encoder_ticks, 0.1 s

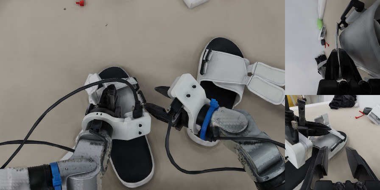R joints -38 -29 15 -9 30 44 27, 358 -17 88, 57 75 -35, 79 -61 0, 36. L joints -74 47 -85 -18 -16 61 17, 392 63 72, 91 -20 -37, -37 5 -93, 2. Camera 83 28 661, 45 -4 -89, -8 -100 0
1616,1714,2222,1941,2388,2554,2360,36,1211,2578,1079,1838,1867,2744,2243,2

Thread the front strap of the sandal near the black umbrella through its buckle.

1616,1714,2222,1941,2388,2554,2360,35,1199,2592,1085,1823,1865,2747,2229,0
